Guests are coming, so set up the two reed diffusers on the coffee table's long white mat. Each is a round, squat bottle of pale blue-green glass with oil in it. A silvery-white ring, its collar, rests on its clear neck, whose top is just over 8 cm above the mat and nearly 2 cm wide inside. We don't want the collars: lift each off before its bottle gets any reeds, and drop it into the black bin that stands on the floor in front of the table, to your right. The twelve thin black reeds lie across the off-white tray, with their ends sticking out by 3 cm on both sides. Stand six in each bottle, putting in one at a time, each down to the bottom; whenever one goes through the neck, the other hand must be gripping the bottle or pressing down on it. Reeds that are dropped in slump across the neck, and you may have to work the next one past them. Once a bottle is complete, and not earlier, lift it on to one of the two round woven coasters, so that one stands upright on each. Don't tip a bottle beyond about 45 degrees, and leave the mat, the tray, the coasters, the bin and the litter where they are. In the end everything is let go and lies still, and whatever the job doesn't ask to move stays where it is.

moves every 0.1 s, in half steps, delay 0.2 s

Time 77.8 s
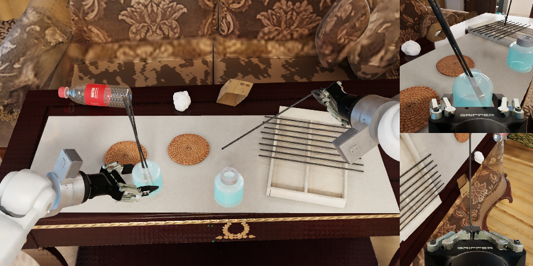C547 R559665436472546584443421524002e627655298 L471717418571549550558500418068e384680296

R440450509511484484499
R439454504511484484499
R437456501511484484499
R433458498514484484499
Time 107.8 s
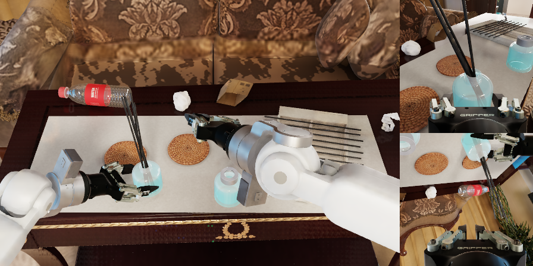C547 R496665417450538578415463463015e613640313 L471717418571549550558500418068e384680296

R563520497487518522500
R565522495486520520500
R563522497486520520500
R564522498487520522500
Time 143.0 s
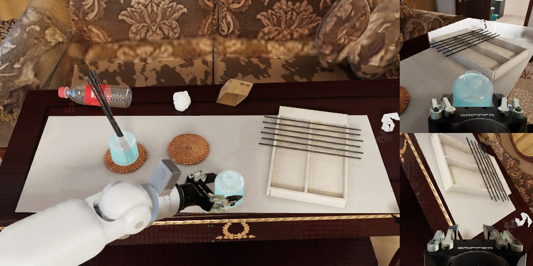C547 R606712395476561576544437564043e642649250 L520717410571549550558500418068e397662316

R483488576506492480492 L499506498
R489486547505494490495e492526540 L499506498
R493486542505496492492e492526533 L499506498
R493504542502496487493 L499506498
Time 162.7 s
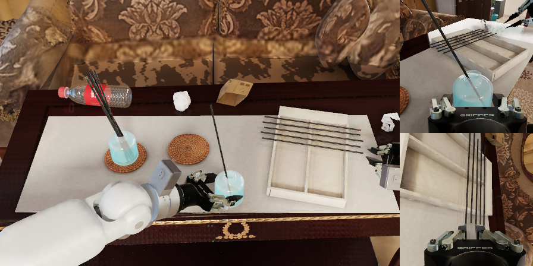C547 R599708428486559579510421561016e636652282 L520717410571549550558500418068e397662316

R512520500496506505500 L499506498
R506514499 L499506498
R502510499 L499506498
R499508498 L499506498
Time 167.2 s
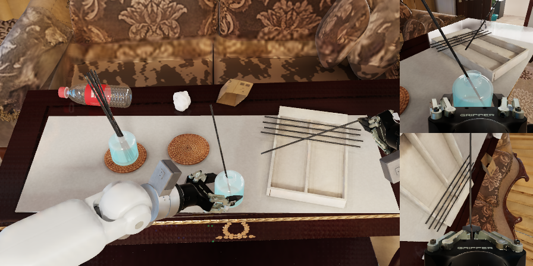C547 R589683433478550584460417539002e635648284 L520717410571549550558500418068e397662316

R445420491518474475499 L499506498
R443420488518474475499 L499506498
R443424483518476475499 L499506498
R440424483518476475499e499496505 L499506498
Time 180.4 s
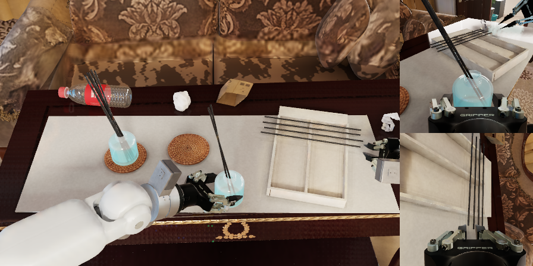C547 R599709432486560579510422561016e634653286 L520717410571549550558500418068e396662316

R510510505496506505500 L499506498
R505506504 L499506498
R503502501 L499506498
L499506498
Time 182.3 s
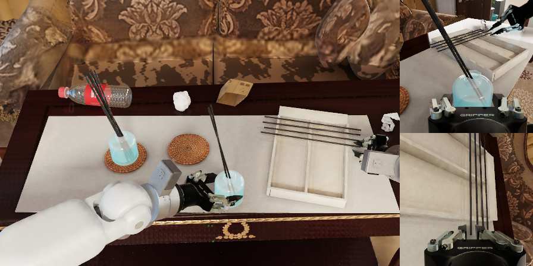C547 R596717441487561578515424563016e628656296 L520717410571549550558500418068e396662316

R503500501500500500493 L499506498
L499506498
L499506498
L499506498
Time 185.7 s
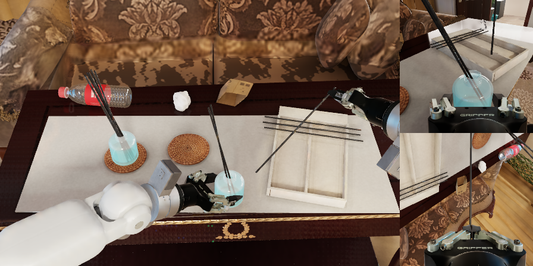C547 R565658427461540583423436495002e635644284 L520717410571549550558500418068e396662316

R435452481515478482499 L499506498
R436452483516480481499 L499506498
R432454485516480481499 L499506498
R431460486515480482499 L499506498
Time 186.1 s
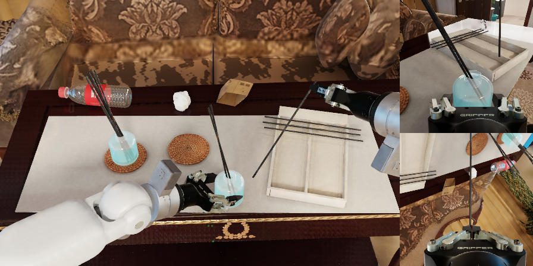C547 R553651423454539580417449478002e633641286 L520717410571549550558500418068e396662316

R429464487515480482499 L499506498
R427466488515480482499 L499506498
R428472490515478482499 L499506498
R428476490513478483499 L499506498
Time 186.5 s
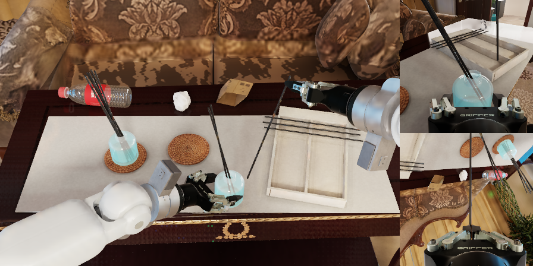C547 R540646420449538577415464462002e631639291 L520717410571549550558500418068e396662316

R438480491511484484499 L499506498
R445478491511486487499 L499506498
R454482490510486489499 L499506498
R476484496506492494499 L499506498
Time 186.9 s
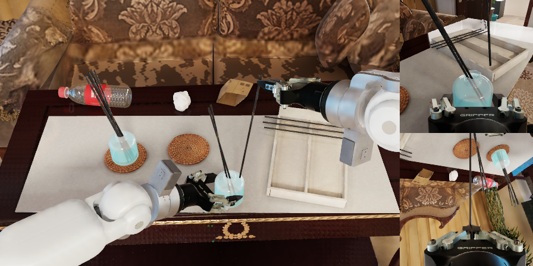C547 R526644418444539573417478448002e627636296 L520717410571549550558500418068e396662316

R482486497504496495499e493468500 L499506498
R479484496506494494499e493464500 L499506498
R477486493506492494499 L499506498
R482488497506496494499 L499506498
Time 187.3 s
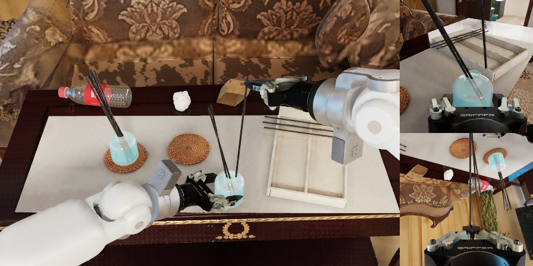C547 R521643417442540571420484443002e625633298 L520717410571549550558500418068e396662316

R485486498505496497499 L499506498
R482484494505494497499e495472499 L499506498
R484486496505496497499e493468497 L499506498
R486486497504496495499 L499506498
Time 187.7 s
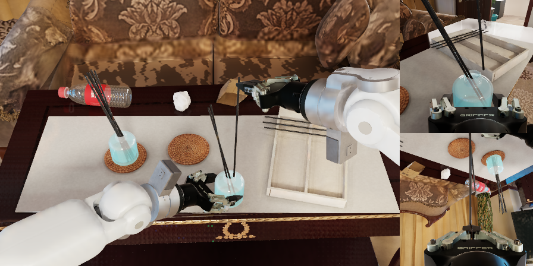C547 R517644416440540570421489439002e624631299 L520717410571549550558500418068e396662316

R491488496 L499506498
R496486500 L499506498
R498486501 L499506498
R497486499 L499506498
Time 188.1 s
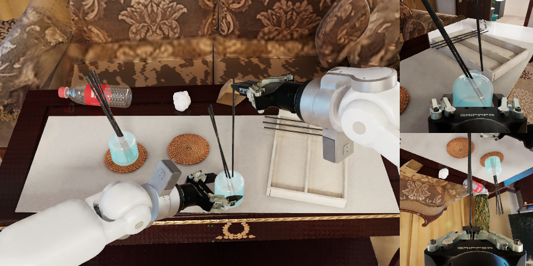C547 R515644416440541569422491437002e623627299 L520717410571549550558500418068e396662316

R499486498 L499506498
R499486498 L499506498
R500490500 L499506498
R500494500 L499506498
R500496500 L499506498
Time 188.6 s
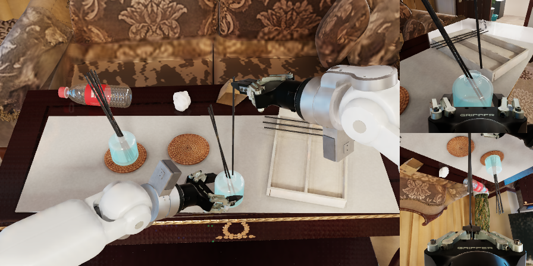C547 R515642416440540569423492437002e623627299 L520717410571549550558500418068e396662316

L499506498
L499506498
L499506498
R495502503 L499506498
R492506507503500501499 L499506498
R495510508 L499506498
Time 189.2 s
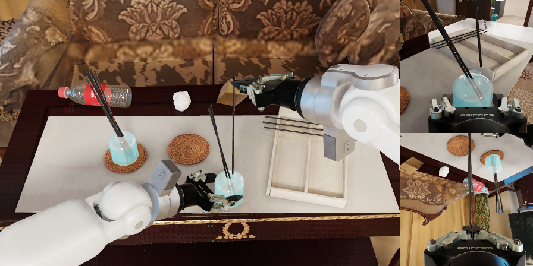C547 R515642416440540569423492437002e623627299 L520717410571549550558500418068e396662316

R497522507 L499506498
R498532504 L499506498
R500534500e502494496 L499506498
R502532499e503492493 L499506498
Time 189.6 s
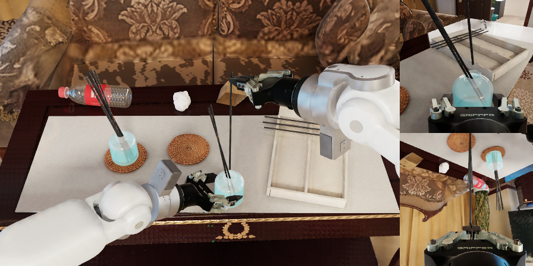C547 R514641417440538570423493437002e622627300 L520717410571549550558500418068e396662316

R503522498 L499506498
R501514497 L499506498
R501518497 L499506498
R502522499 L499506498
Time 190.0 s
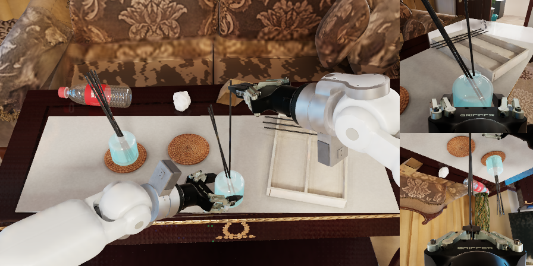C547 R514646417440539570423492437002e622626299 L520717410571549550558500418068e396662316

R502526499 L499506498
R502532499 L499506498
R503534498 L499506498
R504534500 L499506498
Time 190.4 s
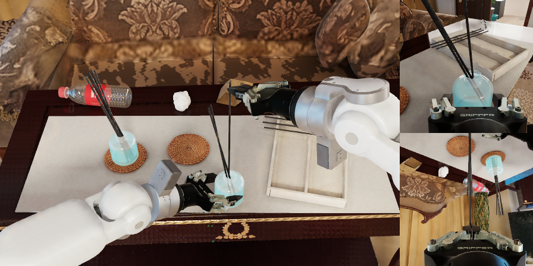C547 R513647416439538570423493437002e623626299 L520717410571549550558500418068e396662316

R503532498 L499506498
R502534499 L499506498
R502534499 L499506498
R503534498 L499506498
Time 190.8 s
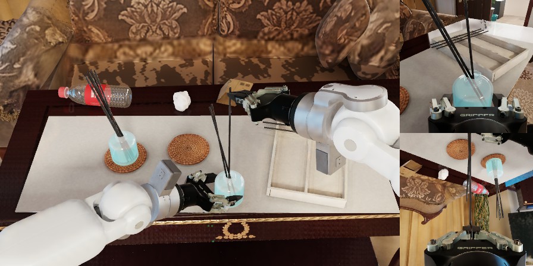C547 R514650416439538570423493437002e623627299 L520717410571549550558500418068e396662316

R503532498 L499506498
R502532499 L499506498
R502534499 L499506498
R503534498 L499506498
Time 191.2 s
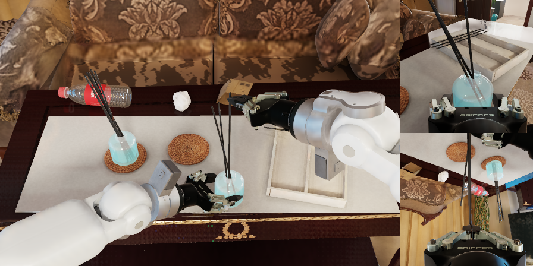C547 R514653416439538570423493437002e624628299 L520717410571549550558500418068e396662316

R503534498 L499506498
R503532498 L499506498
R503532498 L499506498
R503532498 L499506498
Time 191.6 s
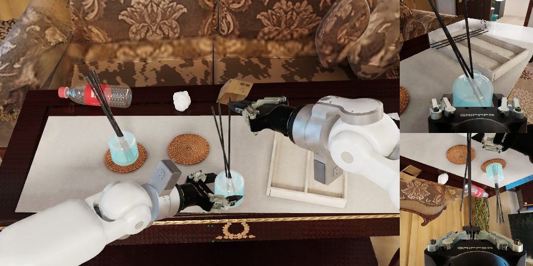C547 R514656415439538570423493437002e624629299 L520717410571549550558500418068e396662316

R503534498 L499506498
R503534498 L499506498
R502532496 L499506498
R501532497 L499506498
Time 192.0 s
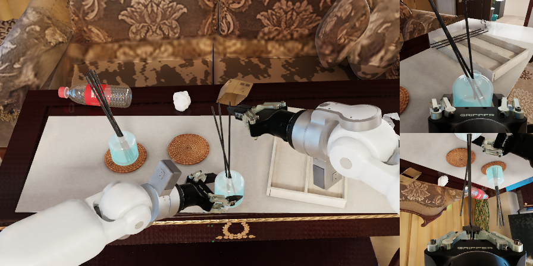C547 R514658415439538570423493437002e624630299 L520717410571549550558500418068e396662316

R502532499 L499506498
R503528498 L499506498
R503522498 L499506498
R502518499 L499506498
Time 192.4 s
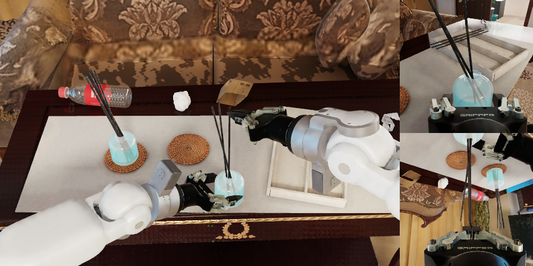C547 R514661415439538570423493437002e624631299 L520717410571549550558500418068e396662316

R502518499 L499506498
R502518499 L499506498
R502512499 L499506498
R502506499 L499506498
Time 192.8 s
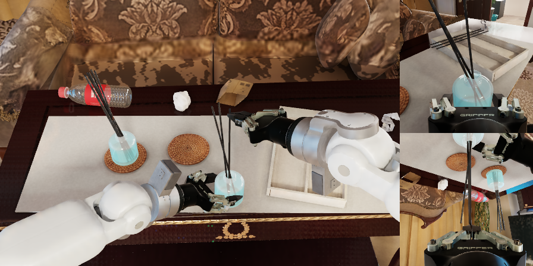C547 R514662415439539570423492437002e624632299 L520717410571549550558500418068e396662316

L499506498
L499506498
L499506498
R500500500501500502515 L499506498
R500500500501500502515 L499506498
R500502500500500500511 L499506498
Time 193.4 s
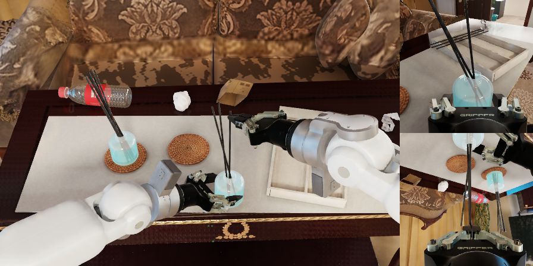C547 R514663415440539570423492437004e625632299 L520717410571549550558500418068e396662316

L499506498
L499506498
L499506498
L499506498
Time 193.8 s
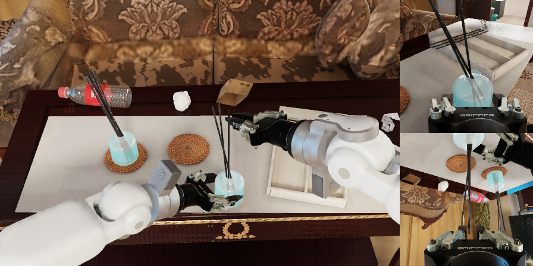C547 R514664415440539570423492437016e625632298 L520717410571549550558500418068e396662316

R516486483501502502500 L499506498
R536470466499502503500 L499506498
R552474478493512511500 L499506498
R555480497490520522500 L499506498
R555502506487522524500 L499506498
R556520511484524524500 L499506498
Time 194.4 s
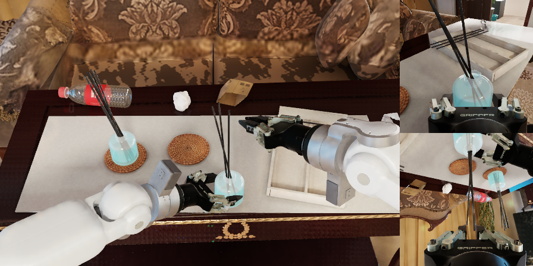C547 R522662411442538572419485443016e629634292 L520717410571549550558500418068e396662316

R553526514484524524500 L499506498
R552524513485524525500 L499506498
R555524513483524527500e513530483 L499506498
R553526514482524525500e511528484 L499506498
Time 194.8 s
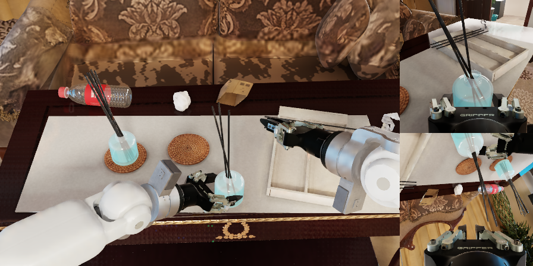C547 R533665414448536577416464460016e633637287 L520717410571549550558500418068e396662316

R555524518485524525500 L499506498
R557524517485524525500 L499506498
R563530518482526525500 L499506498
R559528520484526524500 L499506498
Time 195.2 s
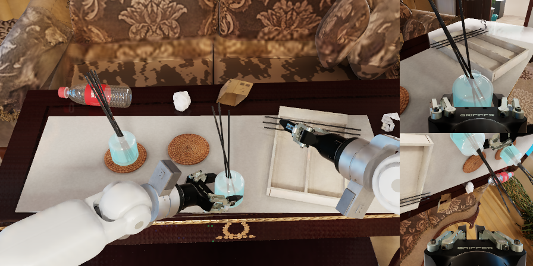C547 R544670417455537581419445480016e635642284 L520717410571549550558500418068e396662316

R559530520484524524500 L499506498
R560534517483524527500 L499506498
R564534520485526525500 L499506498
R562536521484526524500 L499506498
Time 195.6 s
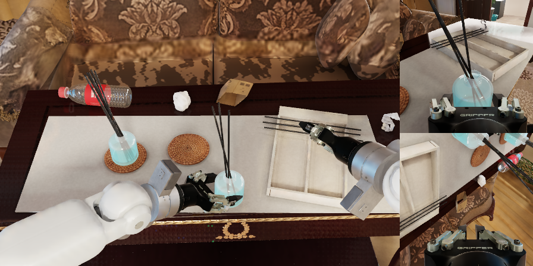C547 R556676420462539584429429501016e635644282 L520717410571549550558500418068e396662316

R560538522484524524500 L499506498
R562536521484524524500e500522500 L499506498
R560538522484524524500e499522503 L499506498
R560538522484524524500 L499506498
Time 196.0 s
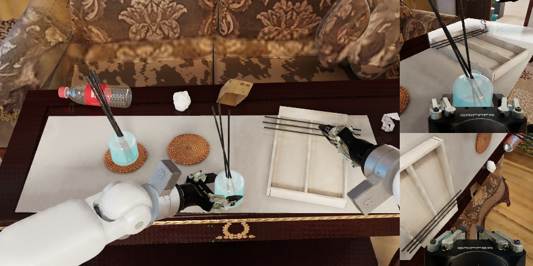C547 R568684424470543585445419522016e636646282 L520717410571549550558500418068e396662316

R558542523484524524500 L499506498
R557540521486524523500 L499506498
R557542521486524523500 L499506498
R557542521486522523500 L499506498
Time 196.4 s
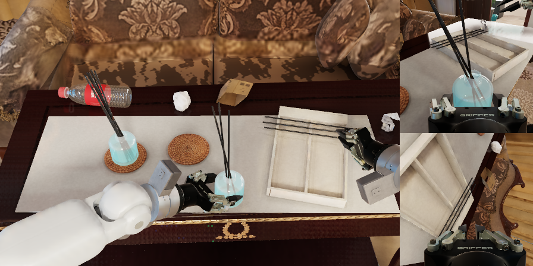C547 R579692429476548584465415539016e635649283 L520717410571549550558500418068e396662316

R558542523485522521500 L499506498
R558542523485524521500 L499506498
R553538522486522520500 L499506498
R545534517489518516500 L499506498
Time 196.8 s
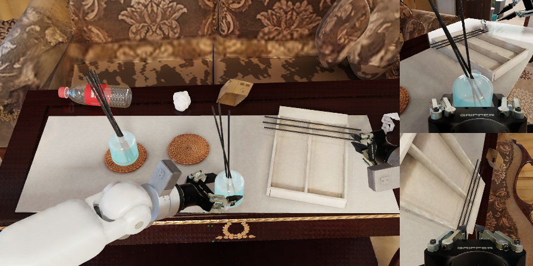C547 R590701433481554582487416552016e634651285 L520717410571549550558500418068e396662316

R539526514492514514500e495518510 L499506498
R521514508495508508500e496516505 L499506498
R518512506495506508500 L499506498
R517510508495508508500 L499506498
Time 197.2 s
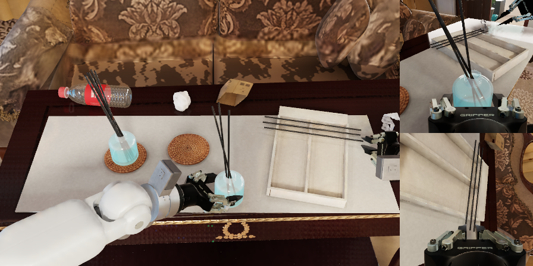C547 R598707436484558580502419559016e633654288 L520717410571549550558500418068e396662316

R520512506495508508500 L499506498
R515510505497506507500 L499506498
R515510505496506505500 L499506498
R512510504496506505500 L499506498
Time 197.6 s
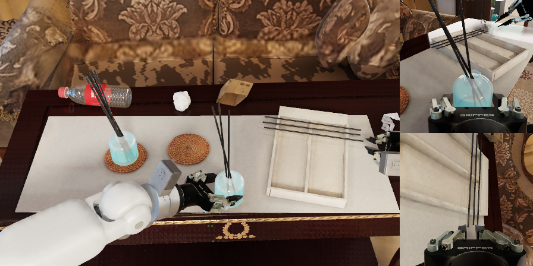C547 R601709437485560579509421561016e632655289 L520717410571549550558500418068e396662316

R512508504499504505500 L499506498
R515508505499504505500 L499506498
R509506504 L499506498
L499506498
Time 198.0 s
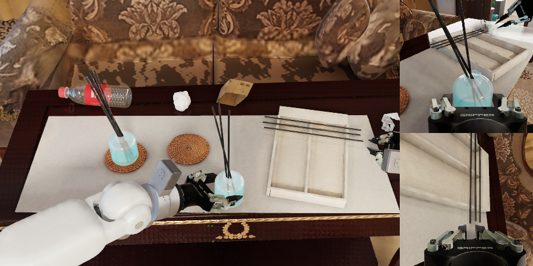C547 R603711438486561578513423563016e632656290 L520717410571549550558500418068e396662316

L499506498
L499506498
L499506498
L499506498
L499506498
L499506498
R491512520 L499506498
R479526539 L499506498
R475530539 L499506498
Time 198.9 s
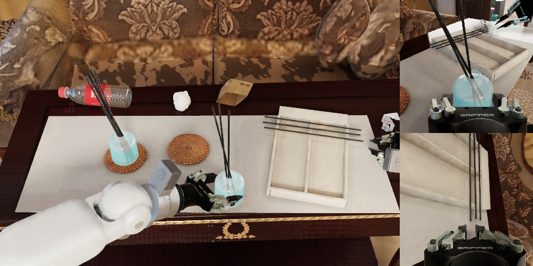C547 R604712439486561578515423562016e631656291 L520717410571549550558500418068e396662316

R484528531 L499506498
R496518521 L499506498
R497512511 L499506498
R503506505499502498485 L499506498
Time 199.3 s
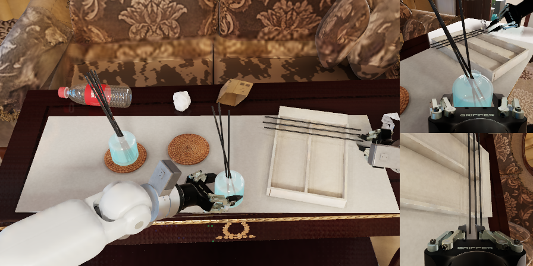C547 R599717446485561578515423562016e626658298 L520717410571549550558500418068e396662316

R503504501499500498485 L499506498
R502502499499500498493 L499506498
L499506498
L499506498
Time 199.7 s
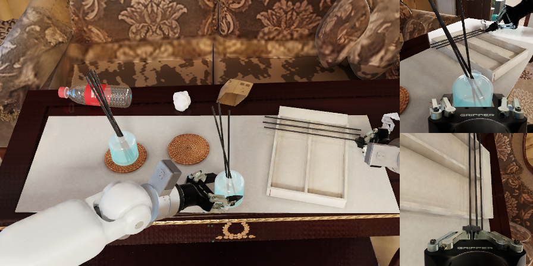C547 R599717447486561578515423563002e625659299 L520717410571549550558500418068e396662316

L499506498
R503458482505492492499 L499506498
R505414466508486486499 L499506498
R498390478514480480499 L499506498
R481394495519476477499 L499506498
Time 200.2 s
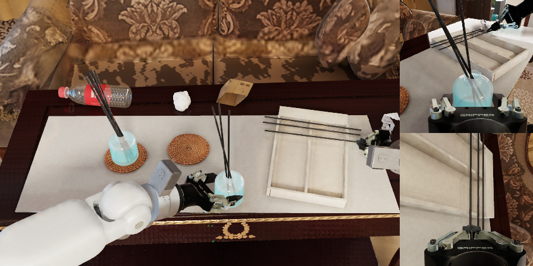C547 R600715444486561578510423563002e627658297 L520717410571549550558500418068e396662316

R474414499519474477499e511488484 L499506498
R477420500519476477499e508490486 L499506498
R484448500512486488499 L499506498
R490472503503496498499 L499506498
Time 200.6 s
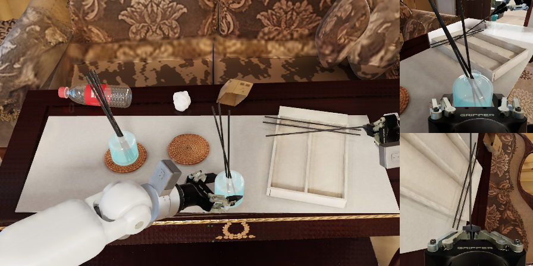C547 R598698442483556581485417554002e631653292 L520717410571549550558500418068e396662316

R498482504 L499506498
R499482505 L499506498
R498484504 L499506498
R498484504 L499506498
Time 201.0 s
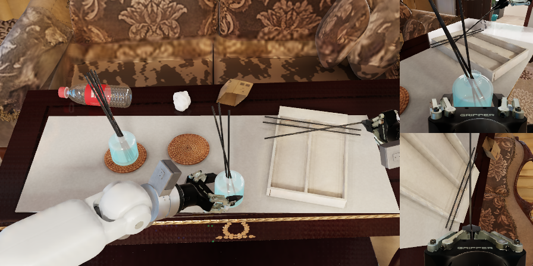C547 R596695441482555582481417552002e631652291 L520717410571549550558500418068e396662316

R499488503 L499506498
R498492501 L499506498
R498494501 L499506498
R498496501 L499506498
